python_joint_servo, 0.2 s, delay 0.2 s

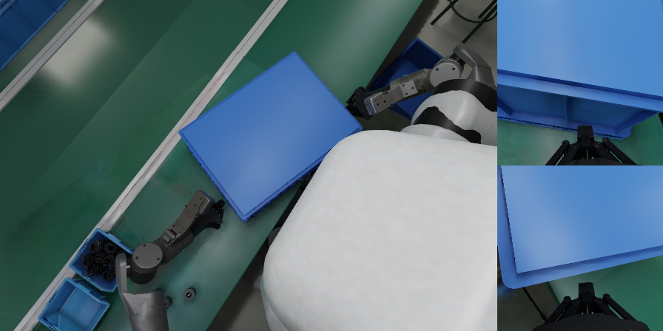R joints -69 16 49 -112 -6 -32 58, 112 -389 102, 54 41 -74, 83 -43 36, 0. L joints -14 49 46 -109 -16 20 -57, 248 32 95, -15 -77 -62, -99 10 11, 0. Camera 147 50 889, 12 -18 -98, -82 -57 0
right.servo_j([-1.207, 0.280, 0.860, -1.954, -0.110, -0.564, 1.019])
right.gripper.move(0.000)
left.servo_j([-0.239, 0.862, 0.807, -1.901, -0.284, 0.353, -0.995])
left.gripper.move(0.000)

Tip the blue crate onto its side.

right.servo_j([-1.218, 0.263, 0.856, -2.003, -0.117, -0.536, 1.018])
left.servo_j([-0.244, 0.843, 0.812, -1.926, -0.277, 0.390, -0.986])
